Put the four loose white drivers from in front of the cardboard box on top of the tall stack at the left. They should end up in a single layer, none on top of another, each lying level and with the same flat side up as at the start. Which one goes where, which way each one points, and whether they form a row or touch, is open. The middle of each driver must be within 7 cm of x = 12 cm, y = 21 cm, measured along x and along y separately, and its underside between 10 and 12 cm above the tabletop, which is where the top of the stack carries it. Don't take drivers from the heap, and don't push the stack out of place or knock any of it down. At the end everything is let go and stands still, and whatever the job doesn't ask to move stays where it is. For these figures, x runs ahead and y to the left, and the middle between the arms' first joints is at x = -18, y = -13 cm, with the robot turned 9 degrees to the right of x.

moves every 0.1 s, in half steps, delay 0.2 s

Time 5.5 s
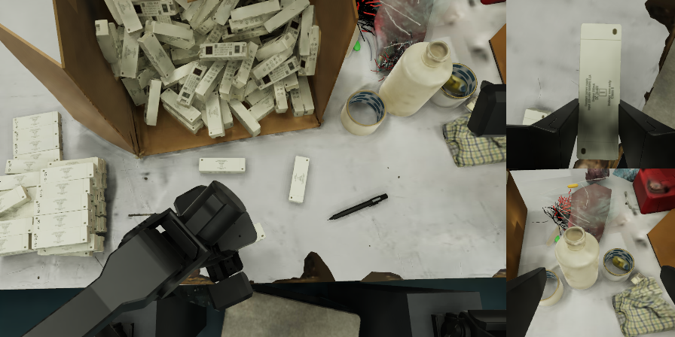C573 R591620316500561580600499500087 L488668266534593515541500409023

L406426501500484500490
L406424501500486500490
L406426499500486500490
L408424499506486500490
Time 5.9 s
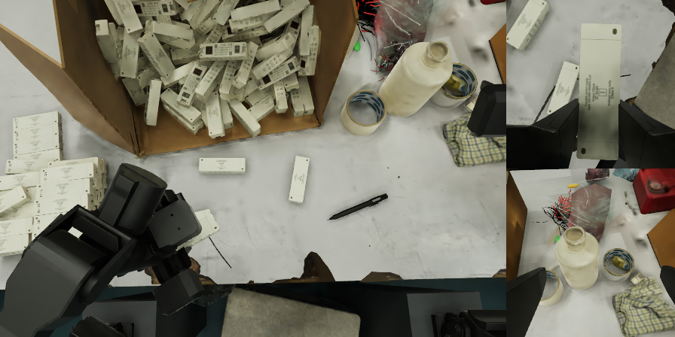C573 R591620316500561580600499500087 L467651266533593518551499414023

L408424501512486499490
L444454501510492500490
L482484499
hold
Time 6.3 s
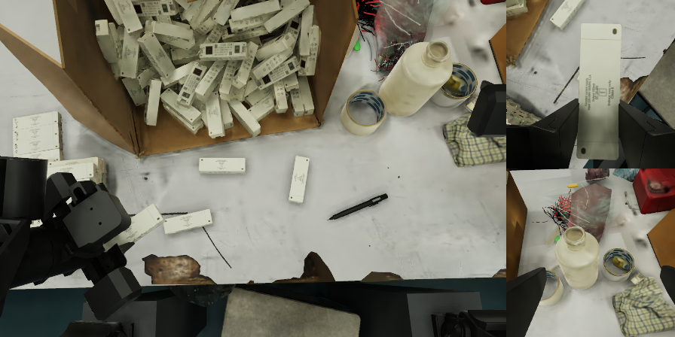C573 R591620316500561580600499500087 L451637266532591525557502418023

hold
hold
L494504504500494500490
L479512511498480500490
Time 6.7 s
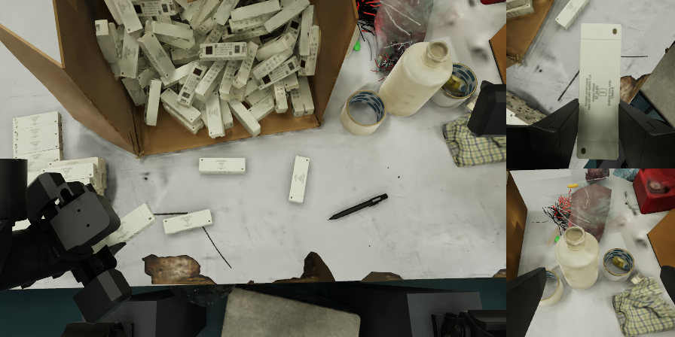C573 R591620316500561580600499500087 L451637266533591525558502419023

L453522518498464500490
L431532523498448500490
L413540520498436500490
L401544513496428498490
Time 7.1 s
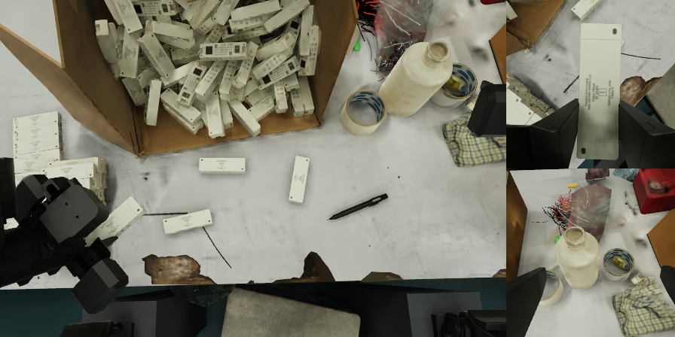C573 R591620316500561580600499500087 L444641269526591531574501433023

L394546501496424498490
L397548489498426498490
L405546479498430498490
L421538474500440498490
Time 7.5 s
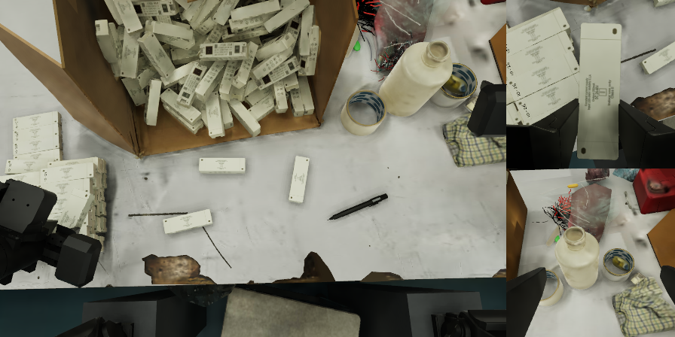C573 R591620316500561580600499500087 L424650269509592538598500479023

L441528475500454498490
L465518484500472500490
L486508493500488500490
hold
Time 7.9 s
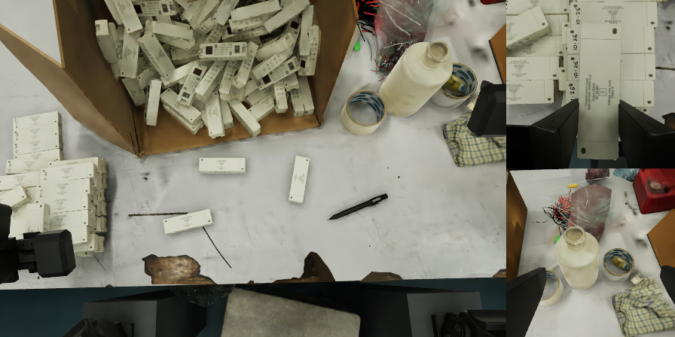C573 R591620316500561580600499500087 L413656265497592538599499511023

hold
hold
hold
L500512500
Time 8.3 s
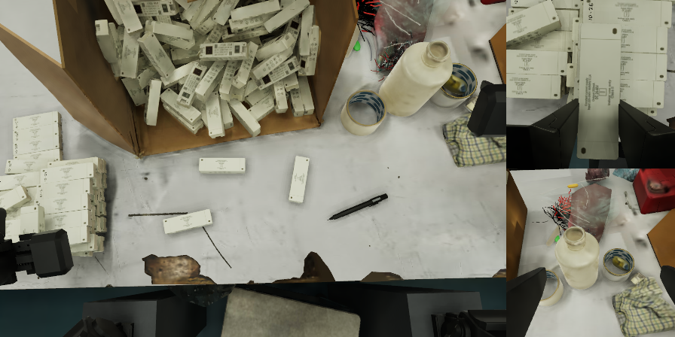C573 R591620316500561580600499500087 L412657265496592538599499513023

L502524500
L500530500498500500490
L500526500
L500520500
L500516500
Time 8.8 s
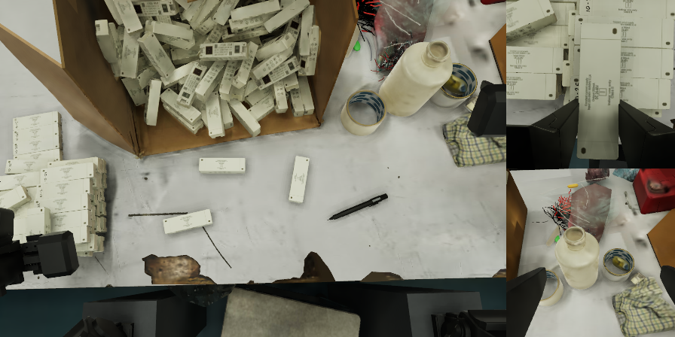C573 R591620316500561580600499500087 L413662265496592538599499513023

L500508500500500500517
L500502500500500500517
L500500500500500500514
hold
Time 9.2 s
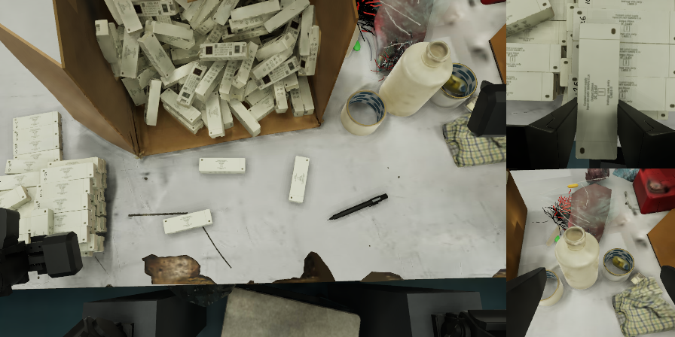C573 R591620316500561580600499500087 L413663265496592538599499513043

hold
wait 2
L500466500
L500432500
L524418507498514500522
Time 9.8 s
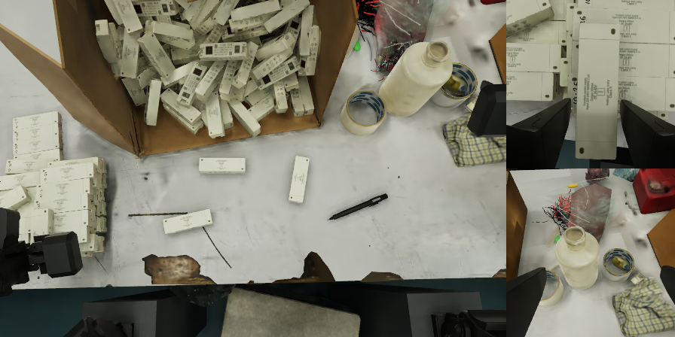C573 R591620316500561580600499500087 L412661265496592538599499513038

L549426512498530500522
L573428516500536500510
L587426520500532500500
L557456513500518500500
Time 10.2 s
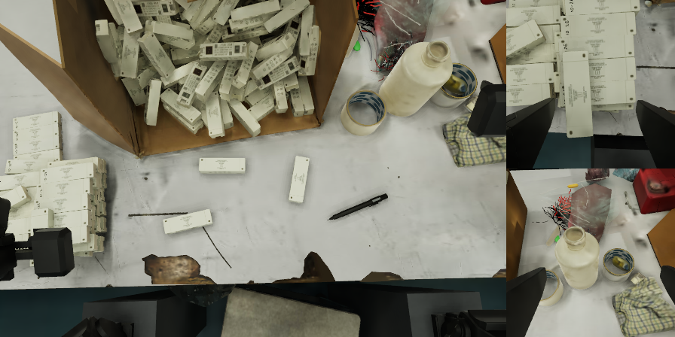C573 R591620316500561580600499500087 L420646267502593538600500496059

L516486503
hold
hold
hold
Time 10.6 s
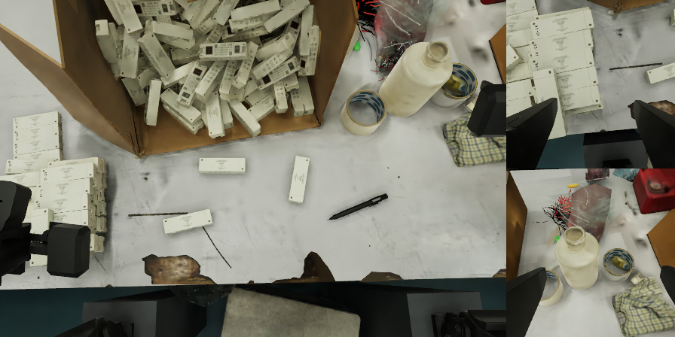C573 R591620316500561580600499500087 L427640269504593537599500489059

hold
L506508510498508500500
L524528531498530500500
L553556551498558500500
L581582562498582502500
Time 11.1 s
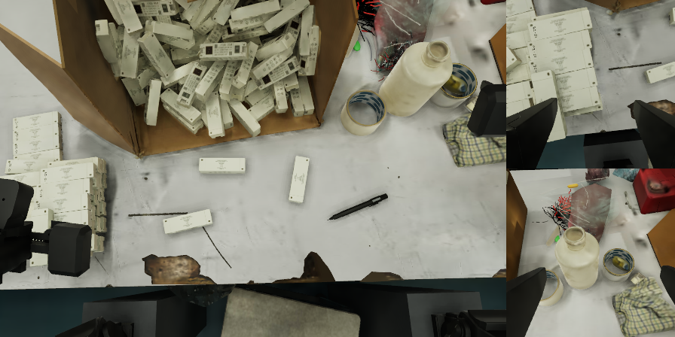C573 R591620316500561580600499500087 L429642271507593536598499482059

L609602555498596500500
L626614534500602498500
L630616506502602498500
L619604484502590498500
